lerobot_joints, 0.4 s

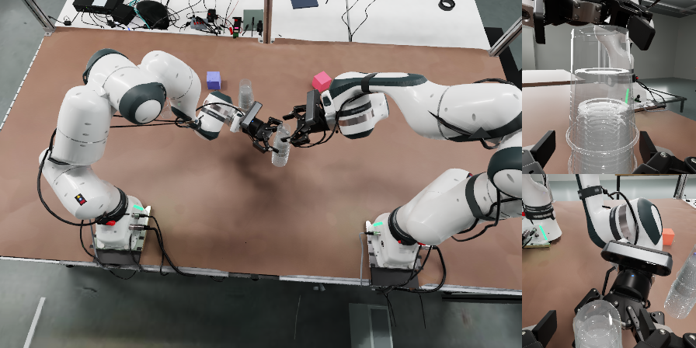R joints 49 -12 1 -150 107 148 -132, 287 -70 246, 3 84 -54, 100 -4 1, 90. L joints -45 39 1 -114 -105 101 154, 286 -87 148, -43 -90 -5, -90 43 0, 90. Camera -266 -20 1124, 39 1 -92, 7 -100 1
{"right_j1.pos": 49.5, "right_j2.pos": -11.5, "right_j3.pos": 0.6, "right_j4.pos": -150.0, "right_j5.pos": 106.6, "right_j6.pos": 148.0, "right_j7.pos": -132.0, "right_grip.pos": 100, "left_j1.pos": -45.0, "left_j2.pos": 39.1, "left_j3.pos": 0.6, "left_j4.pos": -114.2, "left_j5.pos": -105.2, "left_j6.pos": 100.5, "left_j7.pos": 153.6, "left_grip.pos": 100}

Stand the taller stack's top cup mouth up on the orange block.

{"right_j1.pos": 49.3, "right_j2.pos": -11.7, "right_j3.pos": 0.5, "right_j4.pos": -150.3, "right_j5.pos": 106.6, "right_j6.pos": 148.0, "right_j7.pos": -132.0, "right_grip.pos": 100, "left_j1.pos": -45.0, "left_j2.pos": 38.7, "left_j3.pos": 0.6, "left_j4.pos": -114.8, "left_j5.pos": -105.2, "left_j6.pos": 100.6, "left_j7.pos": 153.7, "left_grip.pos": 100}
